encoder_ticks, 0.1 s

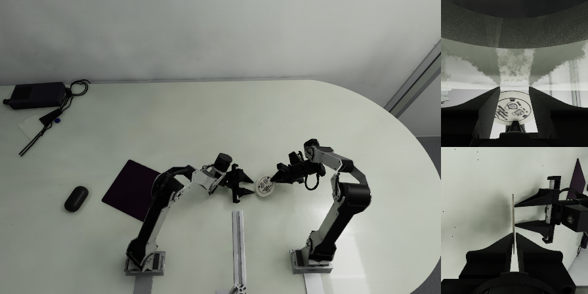R joints -5 105 56 -46 -46 -6, 287 -190 73, 0 72 -70, 4 70 72, 3. L joints -40 129 62 24 41 32, 285 -110 11, -2 -86 -51, 100 -2 -1, 43. Camera -150 47 1004, 54 -3 -84, -2 -100 2
1987,3240,2682,1525,1527,1983,3,1593,3520,2751,2317,2519,2409,43

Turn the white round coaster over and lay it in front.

1978,3222,2707,1477,1526,2044,0,1611,3440,2738,2256,2531,2420,41
